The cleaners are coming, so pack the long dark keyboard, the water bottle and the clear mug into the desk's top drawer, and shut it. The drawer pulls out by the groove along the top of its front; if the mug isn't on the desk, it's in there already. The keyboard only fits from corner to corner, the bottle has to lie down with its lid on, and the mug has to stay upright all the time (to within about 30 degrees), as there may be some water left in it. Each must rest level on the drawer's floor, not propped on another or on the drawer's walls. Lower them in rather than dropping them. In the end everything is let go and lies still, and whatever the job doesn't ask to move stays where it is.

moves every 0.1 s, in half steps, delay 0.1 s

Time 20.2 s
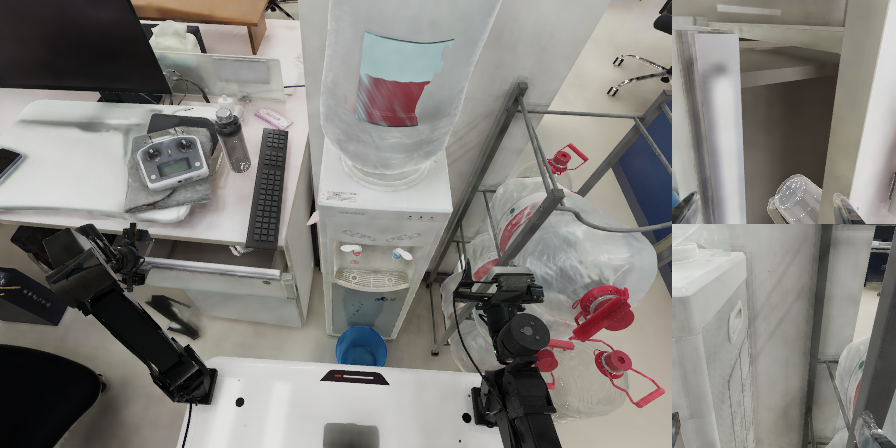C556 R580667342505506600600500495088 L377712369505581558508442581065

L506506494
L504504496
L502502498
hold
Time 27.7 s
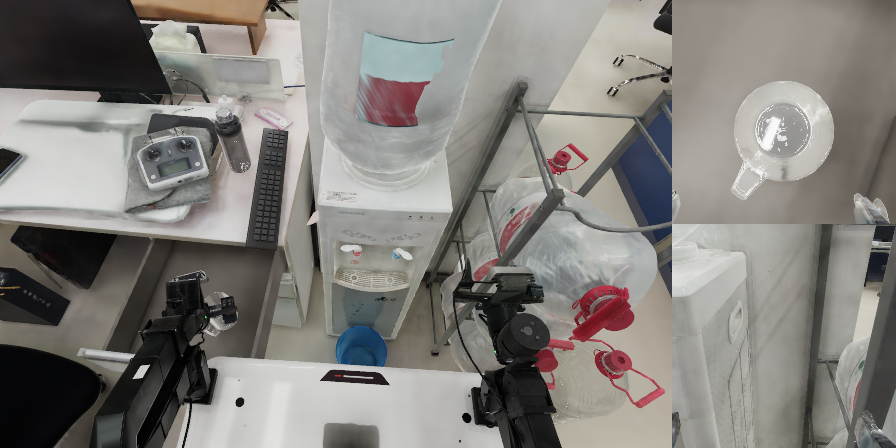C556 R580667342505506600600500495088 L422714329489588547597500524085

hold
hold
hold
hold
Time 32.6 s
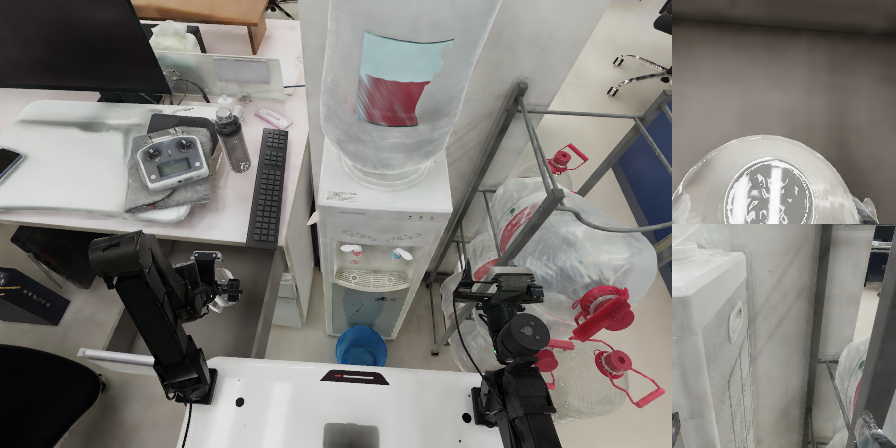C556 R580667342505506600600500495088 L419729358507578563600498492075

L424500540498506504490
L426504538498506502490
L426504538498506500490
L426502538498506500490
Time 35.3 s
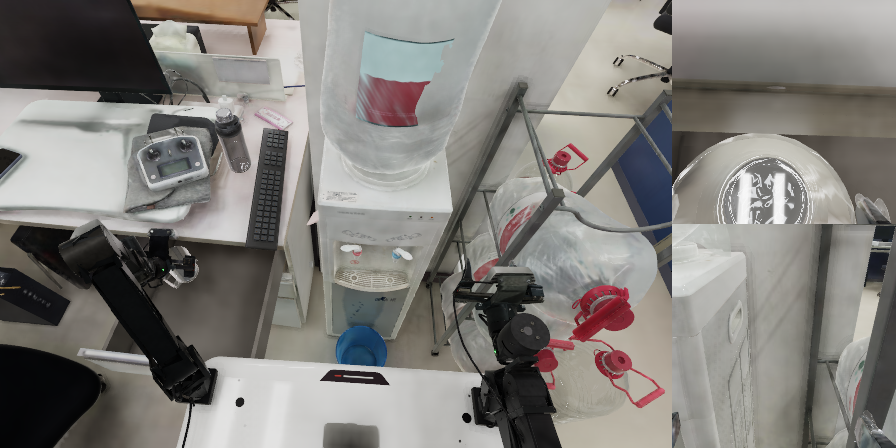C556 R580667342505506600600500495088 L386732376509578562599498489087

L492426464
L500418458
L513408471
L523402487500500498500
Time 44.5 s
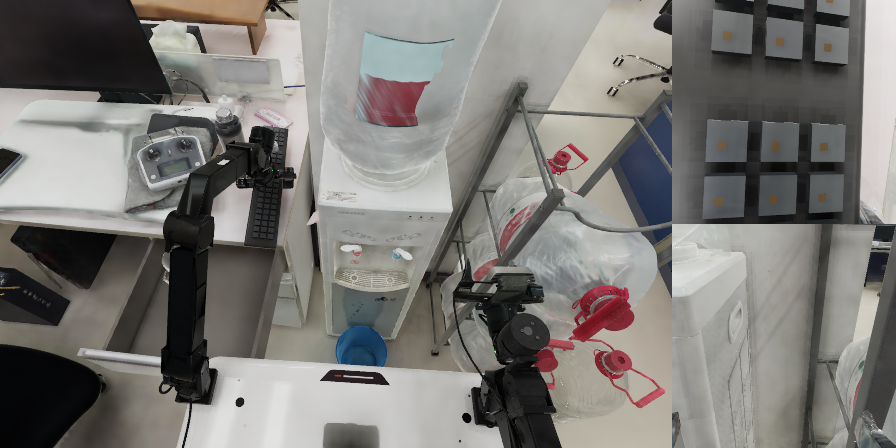C556 R580667342505506600600500495088 L452700421499591542600500501081

L497456442498508502490
L474480419494512502490
L455490394492518504490
L446486387494520502490
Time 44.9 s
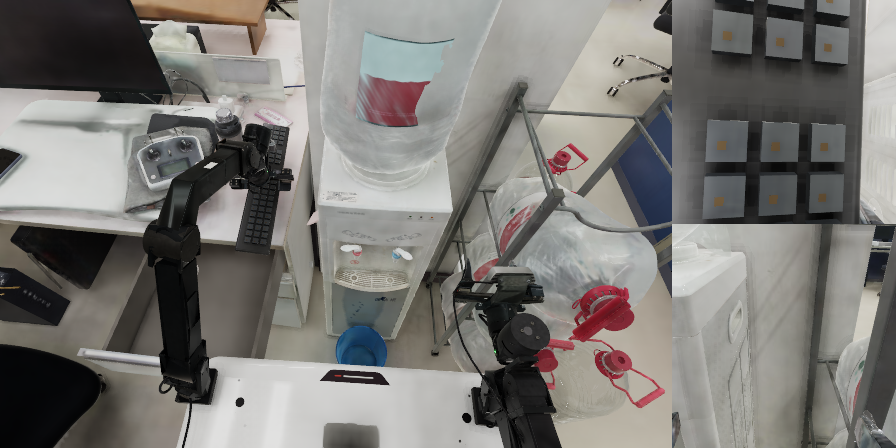C556 R580667342505506600600500495088 L451692408501591541600500496081

L446482383496524502490
L446484385496526502490
L438490385494528502490
L430494387492530502490
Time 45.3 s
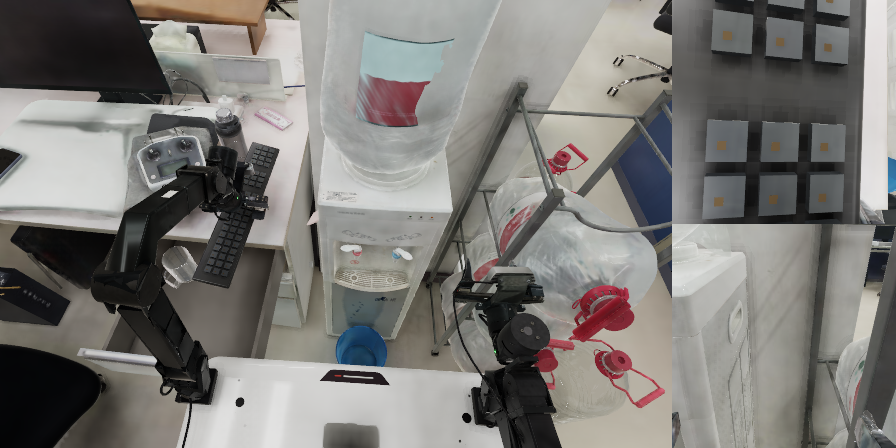C556 R580667342505506600600500495088 L439687384505592538599501483081

L418500390490532504490
L415504394490536502490
L411506398488538503490
L411508400488542501490
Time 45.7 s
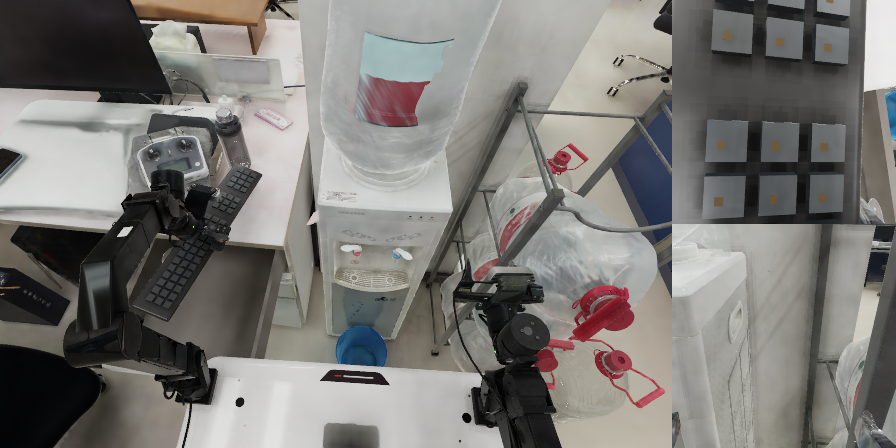C556 R580667342505506600600500495088 L421685364508594534595504468081

L413508400486542499490
L415508398486544499490
L417504400488544497490
L417502406490544495490
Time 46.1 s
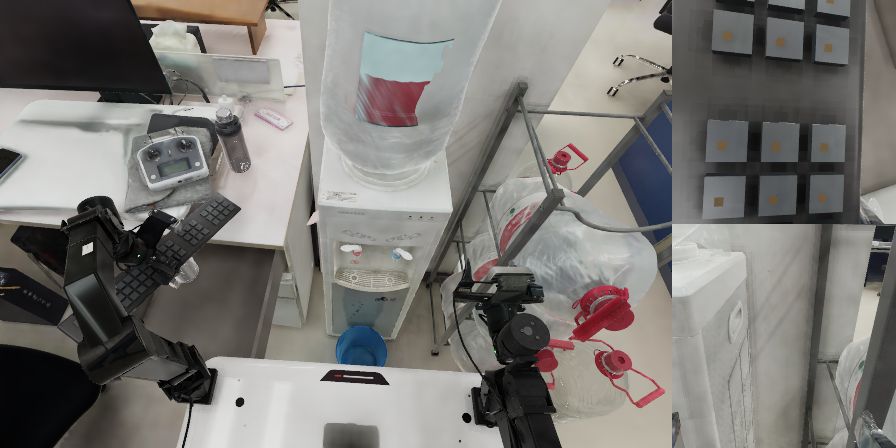C556 R580667342505506600600500495088 L400685345510596525586504449081

L434512419492538494490
L448522430492534492490
L474548455490526495490
L489570473488520499490
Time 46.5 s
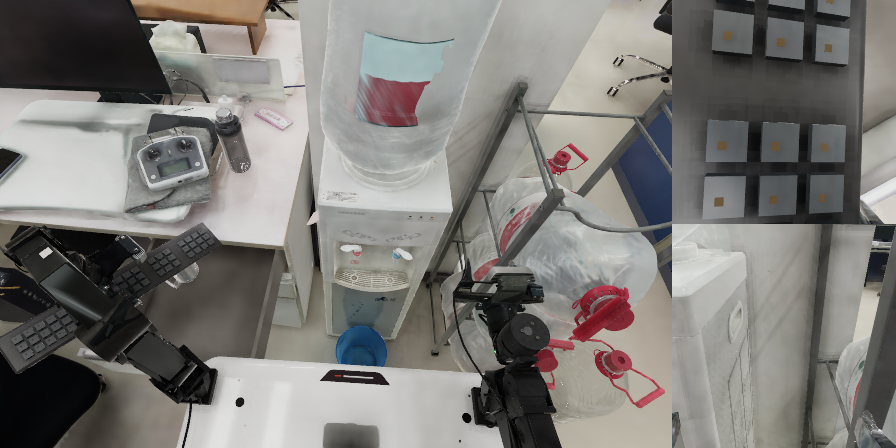C556 R580667342505506600600500495088 L384687330512598518574503433081

L512594493490512499490
L520604505490504501490
L523584511492500500490
L516560507494498498490
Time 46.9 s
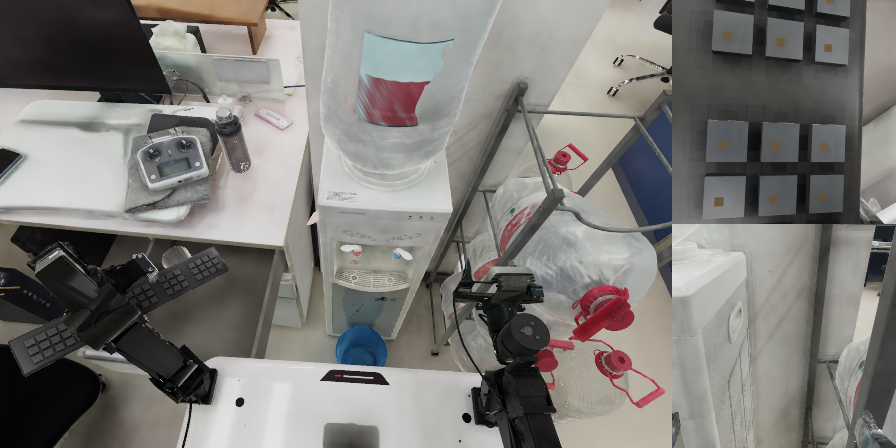C556 R580667342505506600600500495088 L384703329508599510569502427081

L512534501496498496490
L514518495496498492490
L516510493496498490490
L518510491496500490490
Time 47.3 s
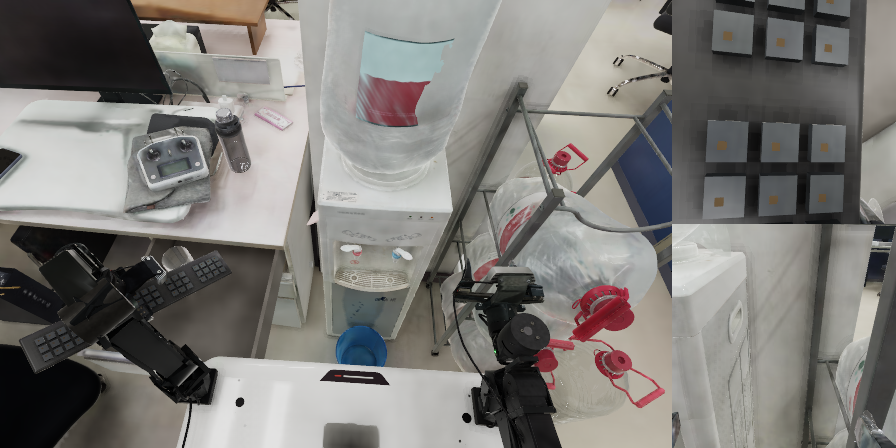C556 R580667342505506600600500495088 L383707330505599510569504428081

L518510491496500490490
L518510491496500490490
L516508493496500492490
L512504495498500494490
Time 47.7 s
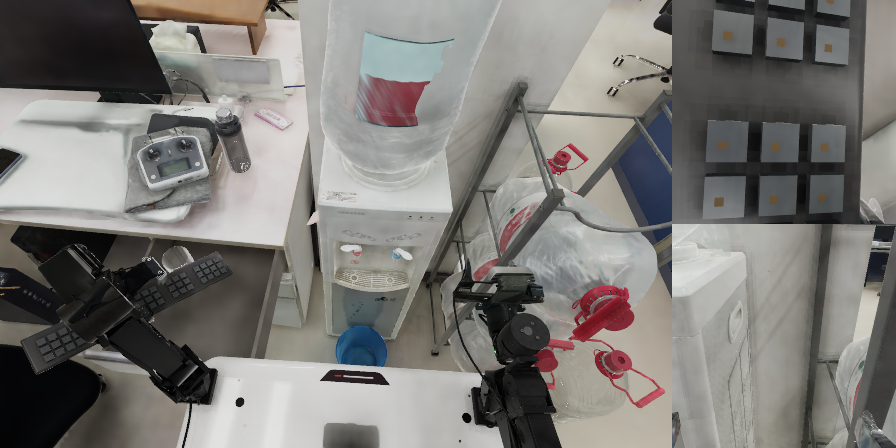C556 R580667342505506600600500495088 L384708330506599509569502428081

L508502498
L506502500
hold
hold
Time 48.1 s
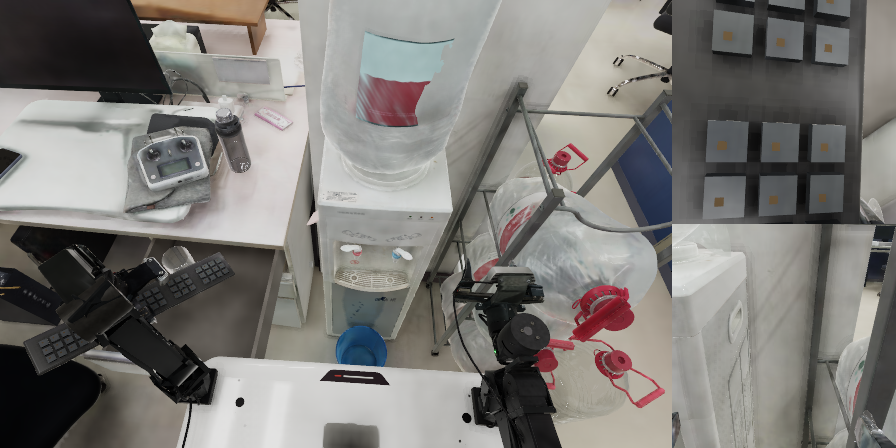C556 R580667342505506600600500495088 L385708329508599508569500428081

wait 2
L515512515
L530522531
L540530540
L538532544
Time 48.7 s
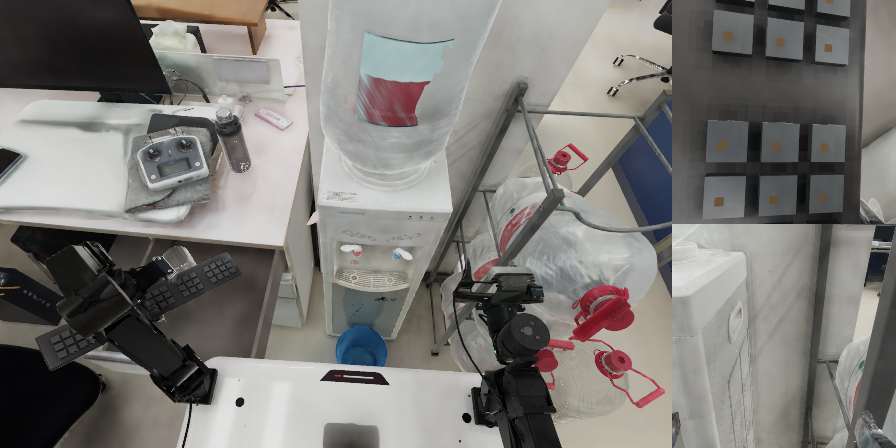C556 R580667342505506600600500495088 L390711332510599507568498427081

L538534546
L536534546
L536534546
L536534546
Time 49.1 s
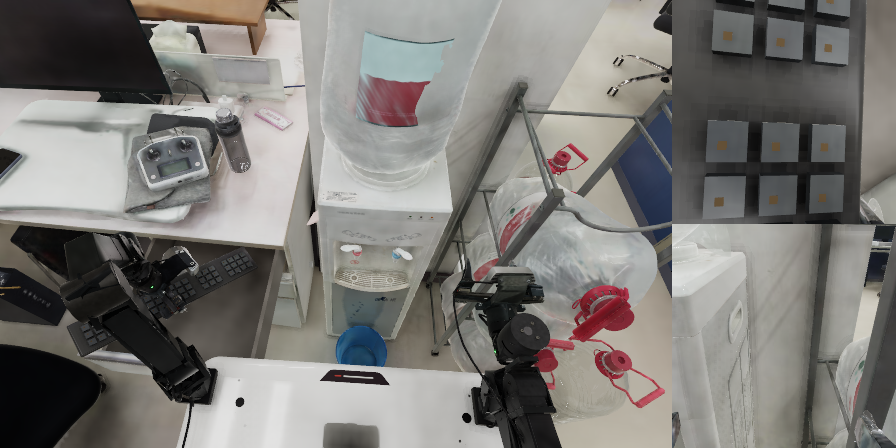C556 R580667342505506600600500495088 L399718341510599507568498427081

L534534542
L532534540
L520536531506496500490
L505536522510496496490
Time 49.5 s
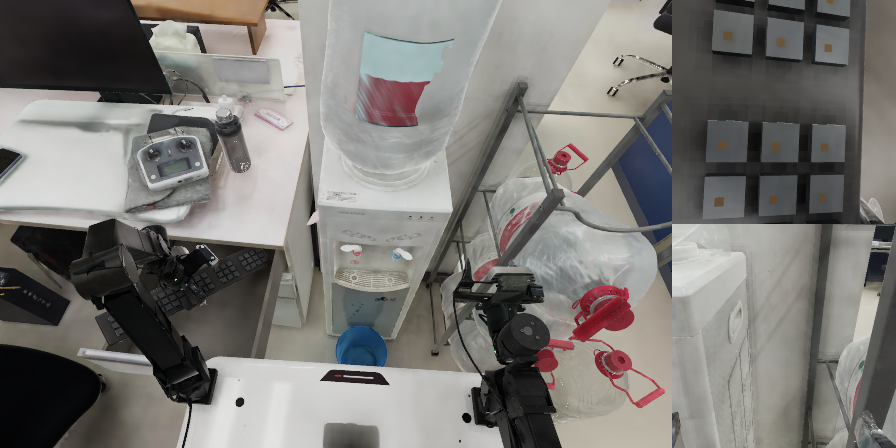C556 R580667342505506600600500495088 L407725348511599506568497427081

L499536514514498493490
L501538510513500489490
L503538512515500487490
L501538512517502489490
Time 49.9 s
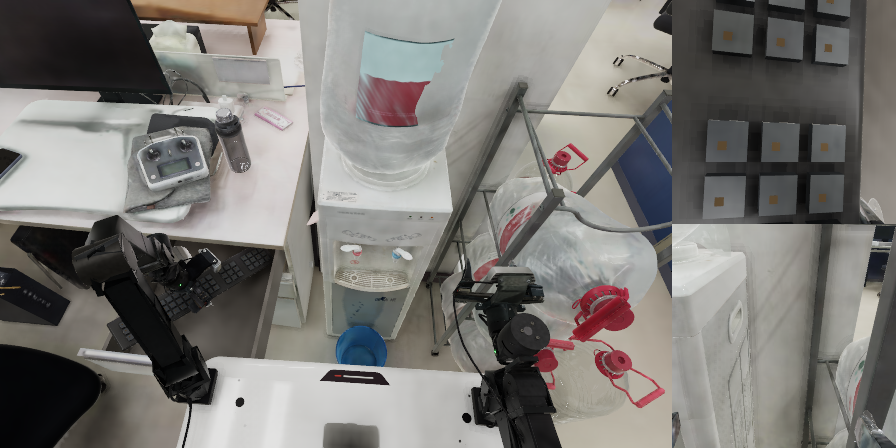C556 R580667342505506600600500495088 L408733349516598512570497429081

L501534512517502489490
L501530510515502489490
L500526508515502489490
L500526508515502489490
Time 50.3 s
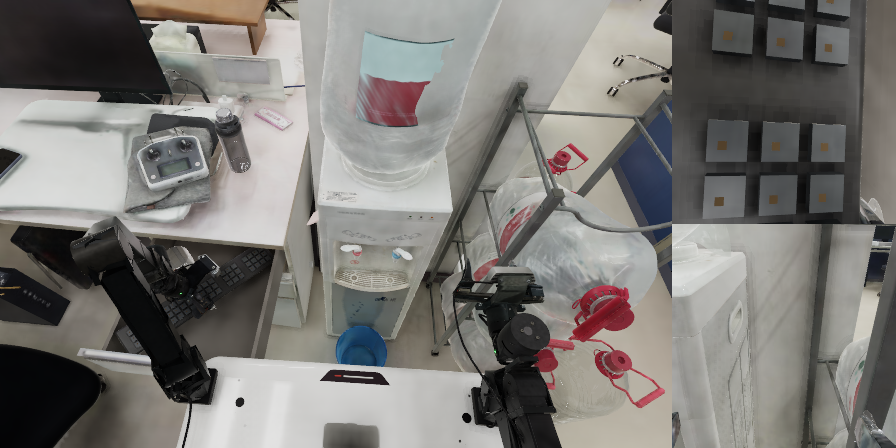C556 R580667342505506600600500495088 L408740350523595519570498429081

L500526508515502489490
L502526508515502487490
L502524506513502489490
L504520506510502494490
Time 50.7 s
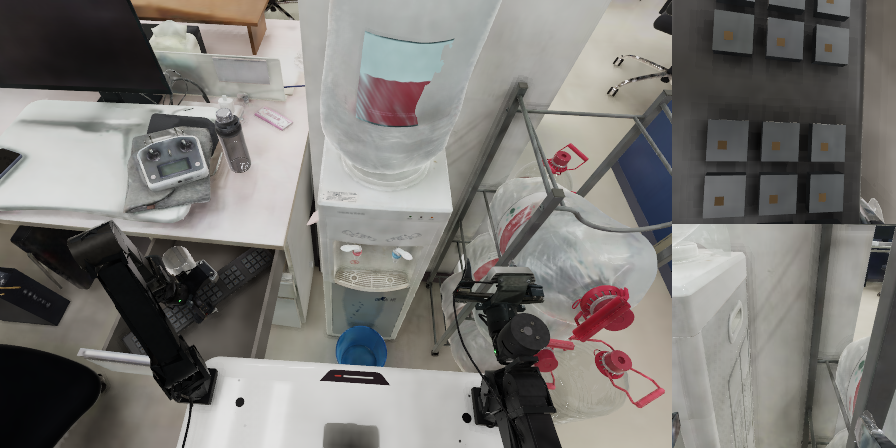C556 R580667342505506600600500495088 L407746350529592526570498429081

L504508506508502496490
L504500504506502498490
L504498504
L504498504
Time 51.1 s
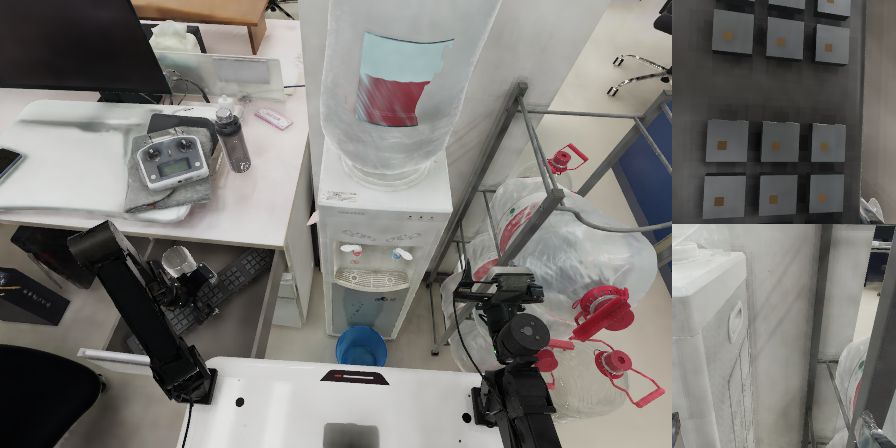C556 R580667342505506600600500495088 L407748350530591528570498429081

L504498504
L504498504
L504498504
L504498502
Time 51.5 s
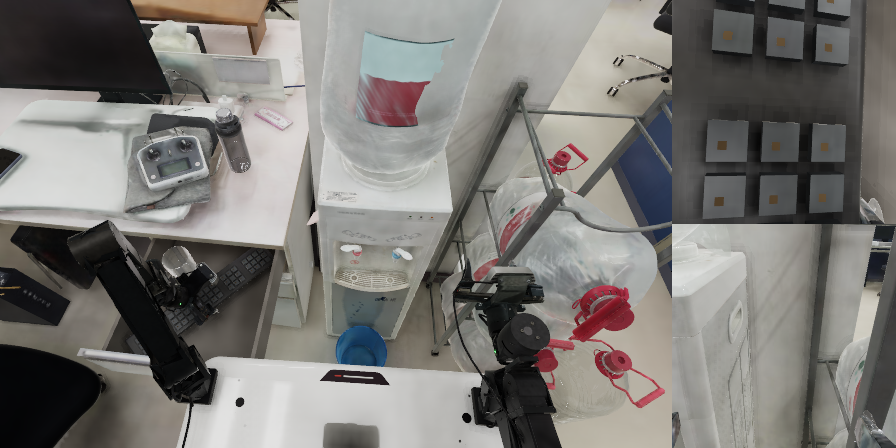C556 R580667342505506600600500495088 L407748350530591528570499428081

hold
hold
hold
hold
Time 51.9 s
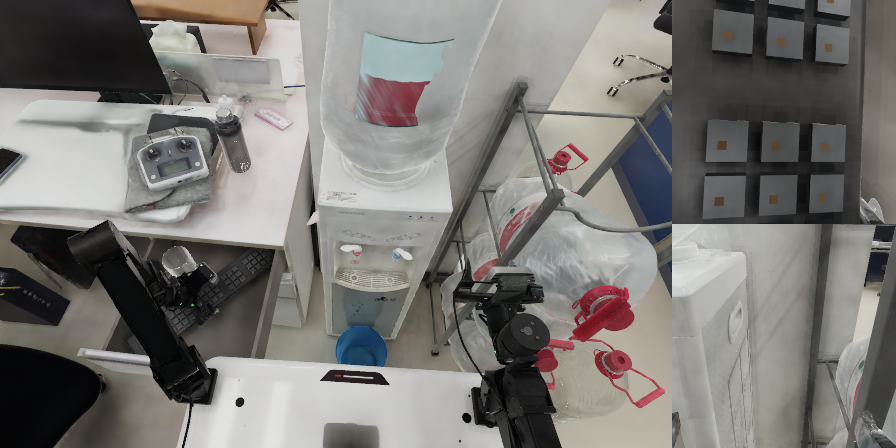C556 R580667342505506600600500495088 L408748351531591529569499428081

L500502500
L500506500
L500504500500500500514
L500502502500500500508
L498502500500500500506
L496504492
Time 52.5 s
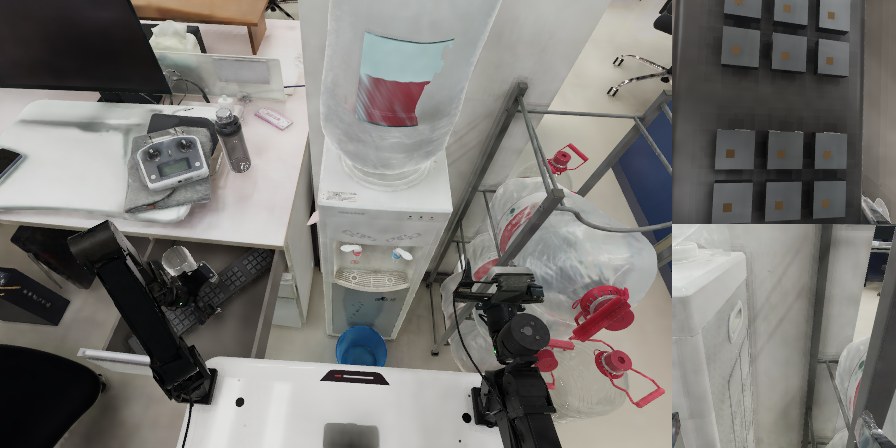C556 R580667342505506600600500495088 L408748352533589531569500428087

L496506490494498502500
L496506490494498504500
L496478490494498504500
L494450490
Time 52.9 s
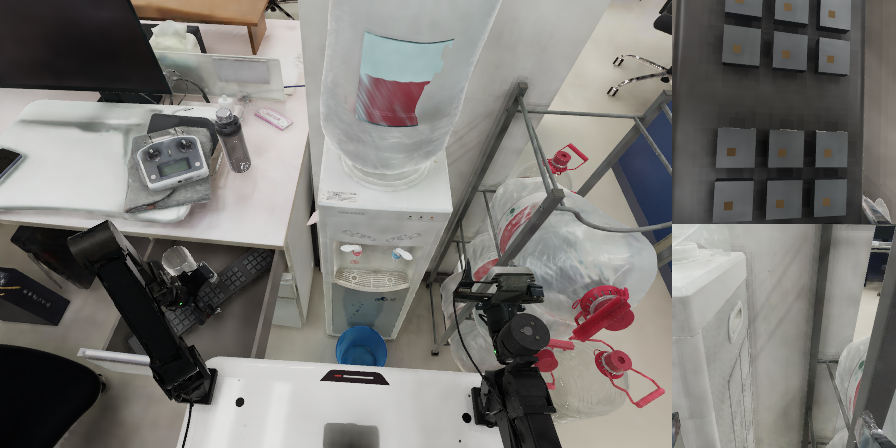C556 R580667342505506600600500495088 L408747351532590530569500428087

L494422496
L498410494498498500500
L511400511506486498500
L522396531514476495500
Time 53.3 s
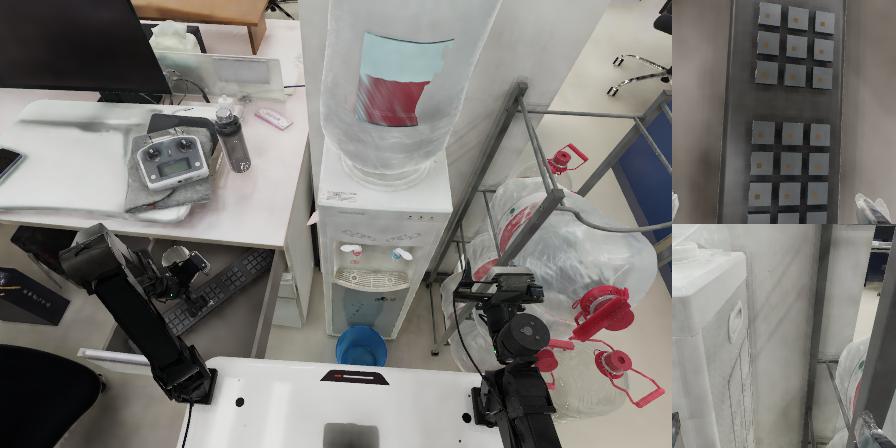C556 R580667342505506600600500495088 L407731352530590533571502429087

L531390553524466493500
L531386565528462493500
L530384571530458495500
L526384573530456495500
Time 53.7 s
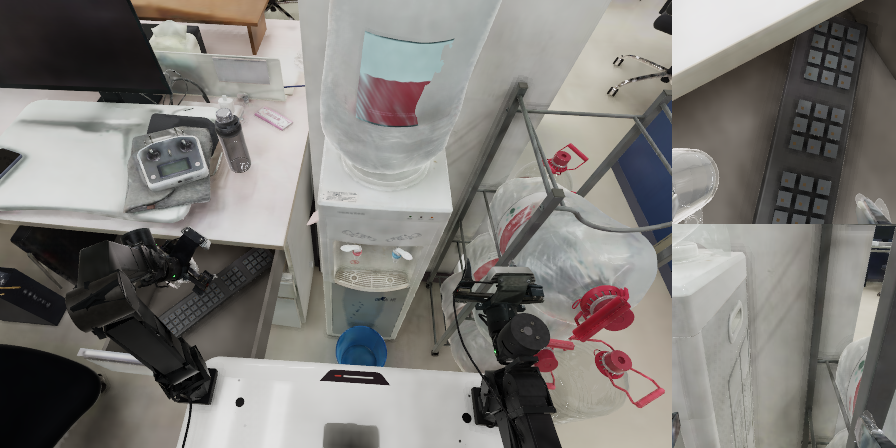C556 R580667342505506600600500495088 L412710362523582552583511445087

L524386575530452495500
L522386579532452496500
L525400591538448496500
L525416599540444496500
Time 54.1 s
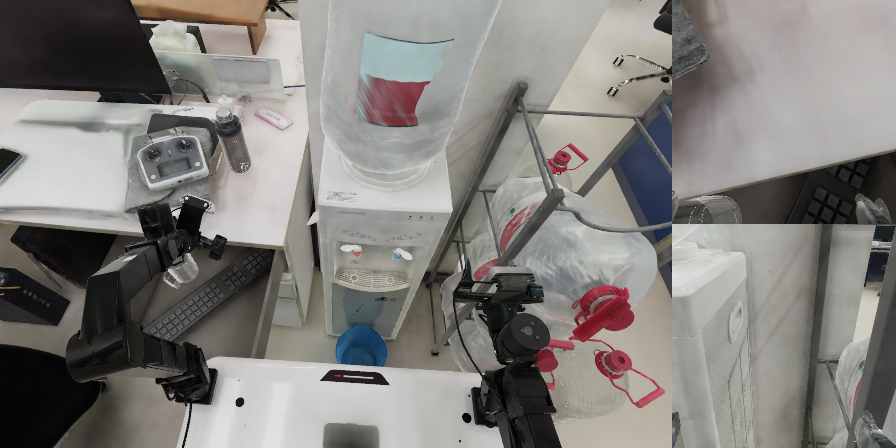C556 R580667342505506600600500495088 L419690376509570571594518470087

L525438603542444496500
L523452607546442496500
L525470607548442496500
L527474609550442495500
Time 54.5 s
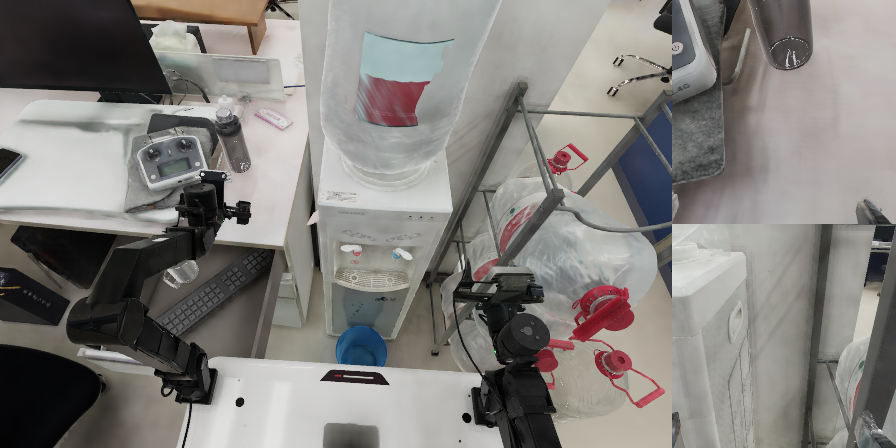C556 R580667342505506600600500495088 L427683395486553583598520504087

L527478607550444495500
L529480605550444495500
L527482597548446496500
L526484589546448494500
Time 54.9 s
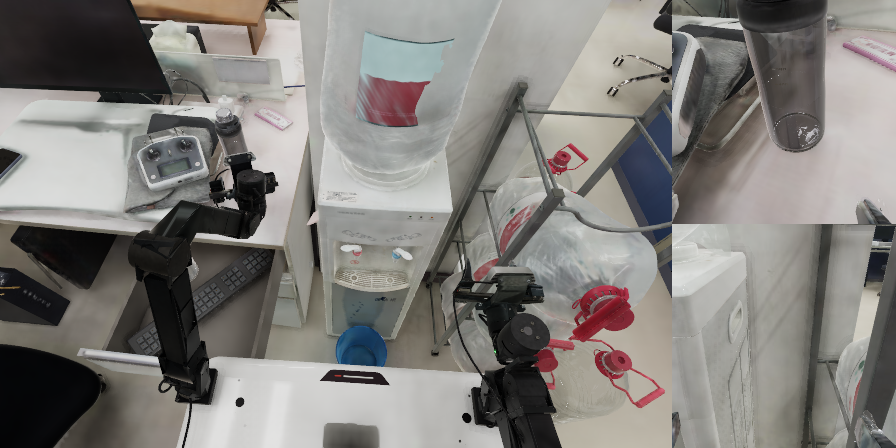C556 R580667342505506600600500495088 L435683417459530586591515539087

L517486563536458494500
L510488540528468497500
L499486518516480497500
L494486502510490498500
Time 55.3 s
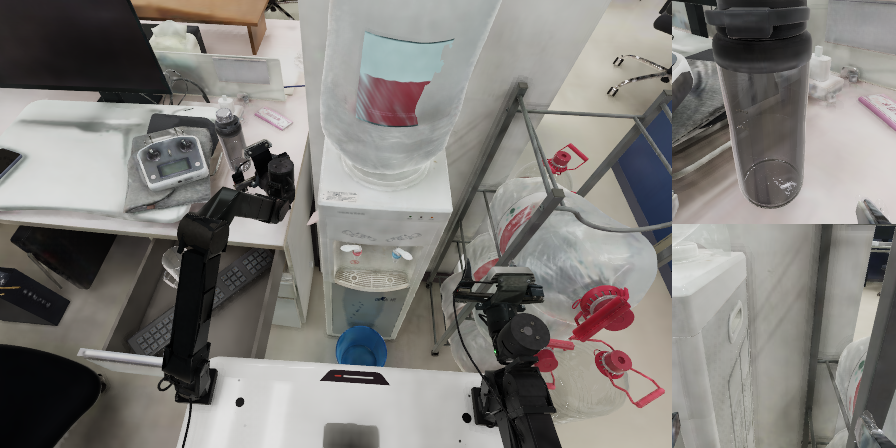C556 R580667342505506600600500495088 L440684429441516579581505559087

L494488498506494498500
L494488498506494498500
L494488498506494500500
L494488498506494500500
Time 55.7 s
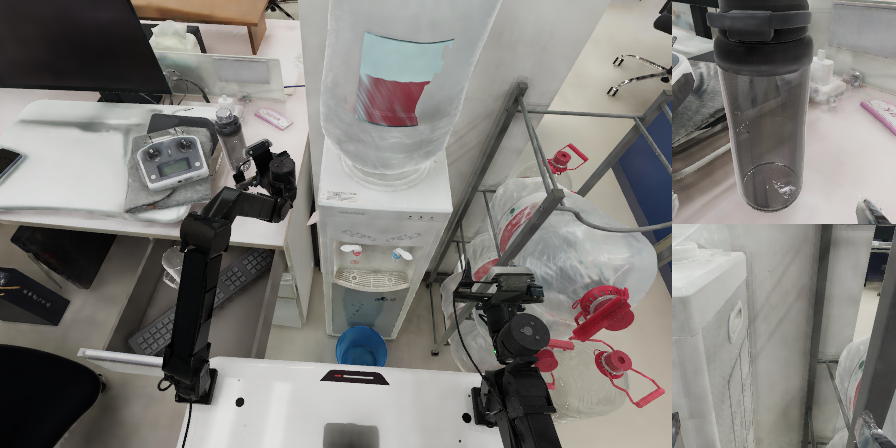C556 R580667342505506600600500495088 L440683429440515579580503560087

L496492498
hold
hold
hold
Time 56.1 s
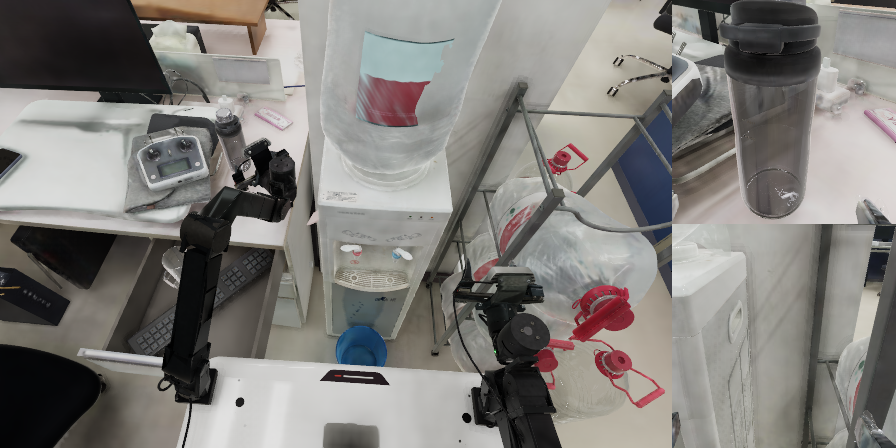C556 R580667342505506600600500495088 L439682429438513578579502562087

hold
L485502517
L472504533
L458508546
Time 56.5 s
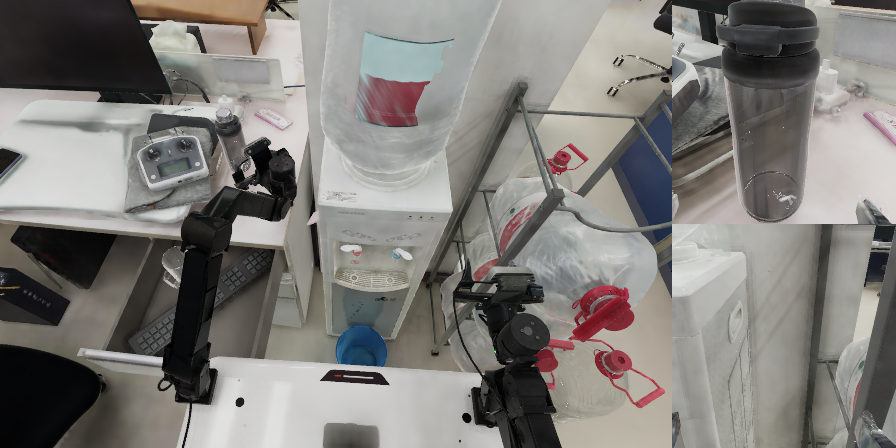C556 R580667342505506600600500495088 L438682431438512578578501562087

L456512550
L464514548
L470512544496504500500
L472510541
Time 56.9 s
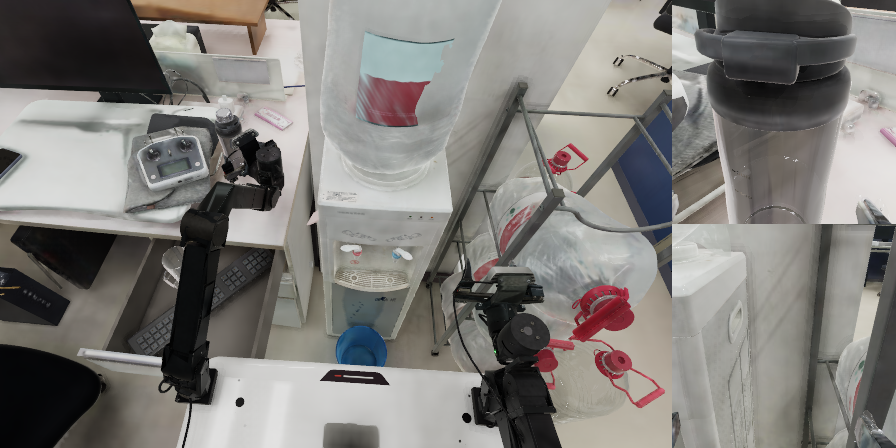C556 R580667342505506600600500495088 L429684440437512577577500563087

L472510541
L478510533
L483510525
L493506514
